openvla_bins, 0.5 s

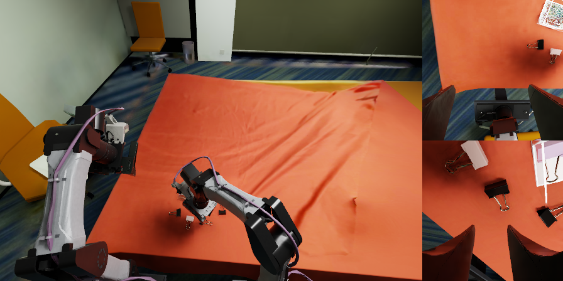R -27 301 753, -18 65 74, 61 -52 60, 38. L -299 102 630, 3 29 96, 100 4 -4, 87. Camera 823, 1 -70 -72

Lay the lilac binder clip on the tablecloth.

127 100 126 137 173 182 113 128 128 128 128 128 128 255
